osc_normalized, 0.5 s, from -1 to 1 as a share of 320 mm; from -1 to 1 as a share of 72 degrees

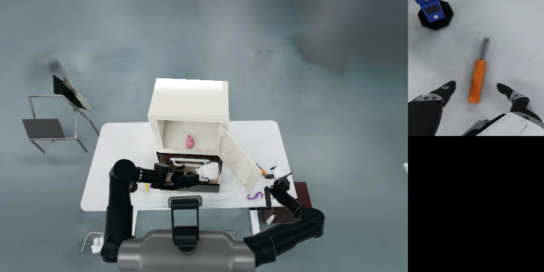R 468 -417 53, 37 35 -86, 70 -72 1, 53, tips 10 102 204, 8 180 212, -5 121 139, -23 127 137, -41 133 146. L 406 -74 174, 57 3 -82, 6 -100 0, 5, tips 4 119 197, 6 155 201, 14 120 137, 31 123 129, 49 129 136. Camera -140 -47 1267, 57 0 -82, 2 -100 1

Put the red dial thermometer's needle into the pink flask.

[0.002, -0.001, 0.003, 0.000, -0.002, 0.000, -0.20, 0.000, 0.000, 0.000, 0.000, 0.000, 0.000, 0.000, 0.000, 0.000, 0.000, 0.000, 0.000, 0.000, 0.000, 0.000, -0.004, -0.001, 0.023, 0.000, 0.000, 0.000, 1.00, 0.000, 0.000, 0.000, 0.000, 0.000, 0.000, 0.000, 0.000, 0.000, 0.000, 0.000, 0.000, 0.000, 0.000, 0.000]
